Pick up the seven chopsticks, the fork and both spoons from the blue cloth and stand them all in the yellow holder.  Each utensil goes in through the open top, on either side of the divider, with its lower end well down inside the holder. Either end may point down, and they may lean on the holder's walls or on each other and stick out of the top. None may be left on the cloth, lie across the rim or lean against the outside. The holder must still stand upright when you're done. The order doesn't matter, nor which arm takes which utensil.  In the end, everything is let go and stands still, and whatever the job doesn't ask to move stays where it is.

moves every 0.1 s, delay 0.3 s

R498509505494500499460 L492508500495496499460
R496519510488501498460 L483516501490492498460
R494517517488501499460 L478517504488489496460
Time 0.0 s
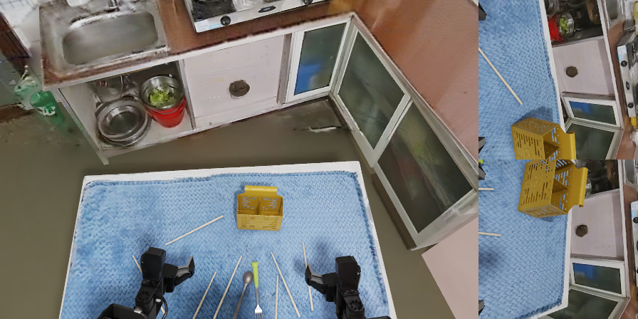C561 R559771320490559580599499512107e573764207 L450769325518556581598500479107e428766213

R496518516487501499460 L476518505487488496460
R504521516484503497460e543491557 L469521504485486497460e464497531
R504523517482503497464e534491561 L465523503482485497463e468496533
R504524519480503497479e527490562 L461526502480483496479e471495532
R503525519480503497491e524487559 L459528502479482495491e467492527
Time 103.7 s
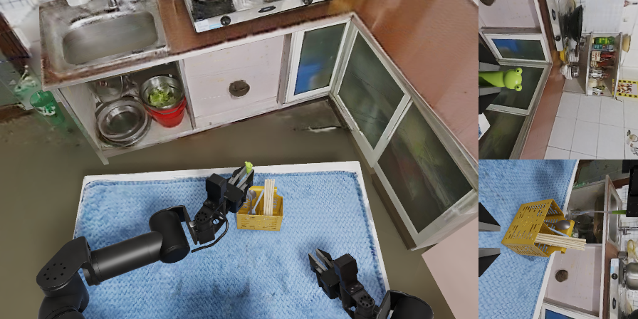C561 R550766322460550577589500546018e632698233 L504742376554517582584490447017e401722288

L501531495501500500490
L501540493501500501490
L501541493e509525490
L500541494501500500490e510526489
L499538494
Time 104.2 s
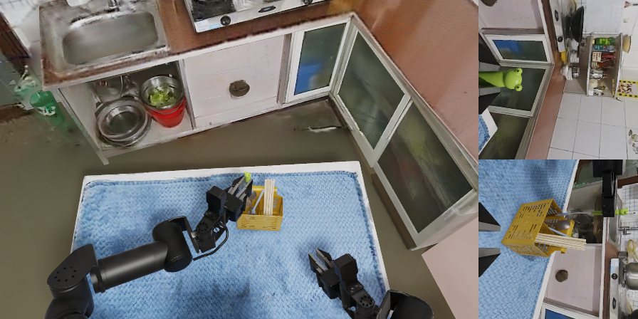C561 R550766322460550577589500546018e632698233 L504758373554515583584491447017e403729285

L500538494500499500490
L501538494501500500490
L501528495
L500523495
L501520496501500500490
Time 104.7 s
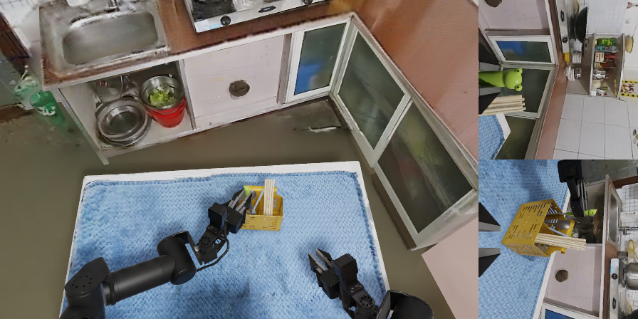C561 R550766322460550577589500546018e632698233 L504776371554512583584492446017e408739282

L502517496500500501514e507512493
L501509498500500501514e503507495
L500500501500500500512
hold
hold
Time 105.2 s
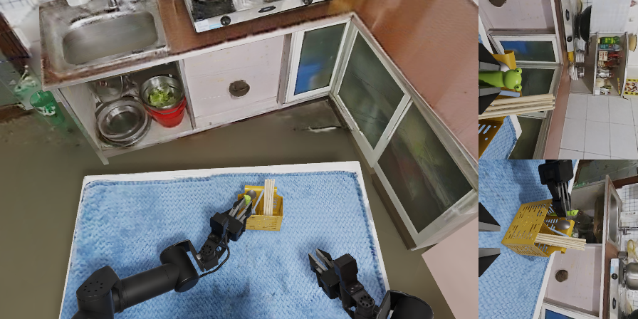C561 R550766322460550577589500546018e632698233 L504784370554513583584493447026e411744279

hold
hold
L495499491498500502500
L490498483496500503500
L485493476495500505500
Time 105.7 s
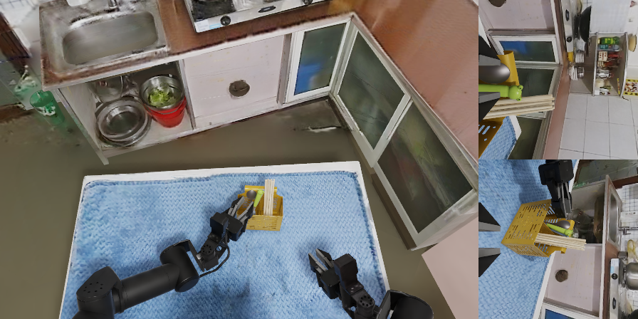C561 R550766322460550577589500546018e632698233 L504784370554513583584493446029e409743278

L484489472494501507500
L490491481496501504500
L491490484497501503500
L490491481495501504500
L488489483496500504500
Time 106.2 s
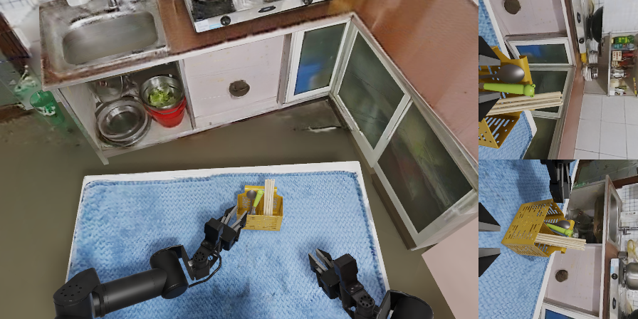C561 R550766322460550577589500546018e632698233 L497781360553524582584496446029e399737276

L492490486497500504500
L495495492
L496496494499500501500e494498493
L495498492498500502500e494499492
L494498492
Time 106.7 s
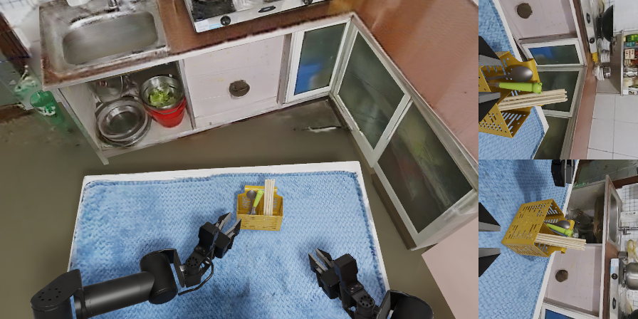C561 R550766322460550577589500546018e632698233 L493777352552532579584499446029e392731273

L495498494499500501500
L496499494498500502500
L496499495
L496497496499500501500
L496498496
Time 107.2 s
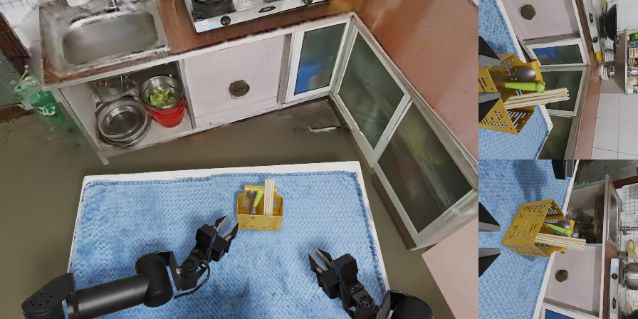C561 R550766322460550577589500546018e632698233 L491777349551536578584499446029e389730271

L498498498
hold
hold
hold
hold
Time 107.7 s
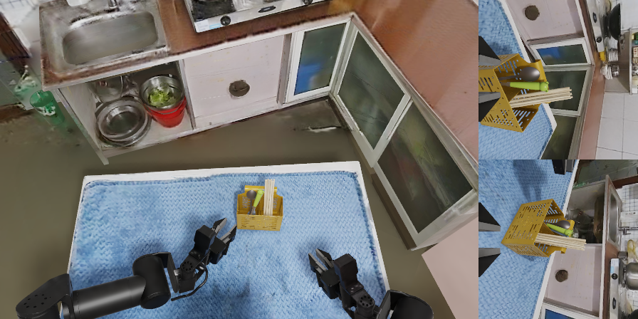C561 R550766322460550577589500546018e632698233 L490776347551537578584500445029e388728270

hold
hold
hold
hold
hold
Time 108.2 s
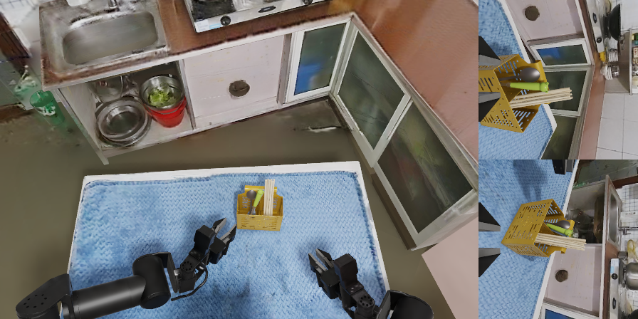C561 R550766322460550577589500546018e632698233 L489776347551537578584500446029e388728270

hold
hold
hold
hold
hold
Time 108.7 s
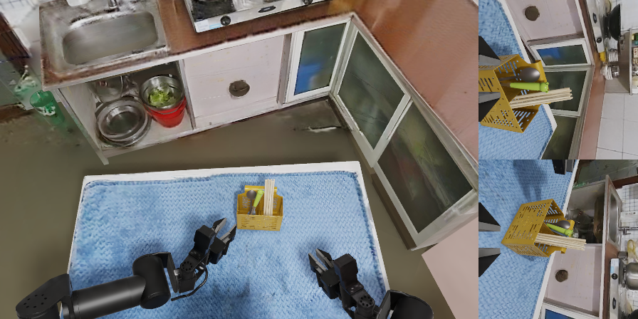C561 R550766322460550577589500546018e632698233 L489776347551537578584500446029e388728270

done
